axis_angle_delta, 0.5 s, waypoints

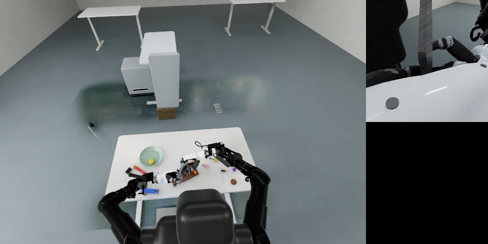R 340 23 329, -77 57 -28, 61 78 -10, 8, tips -26 122 183, -32 157 204, -38 125 157, -59 130 148, -79 136 140. L 310 46 312, -43 -66 61, 58 -72 -37, 44, tips 9 110 197, 11 186 203, 23 127 151, 45 133 146, 66 138 140. Camera -45 34 1238, 65 -2 -76, -5 -100 -2

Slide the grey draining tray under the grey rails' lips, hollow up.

right position: 0.0 0.0 0.0; rotation: -0.84 0.54 -0.08 0.1; gripper: 0.0; thumb: 0.0 0.0 0.0; index: 0.0 0.0 0.0
left position: 0.1 0.5 -0.6; gripper: 5.0
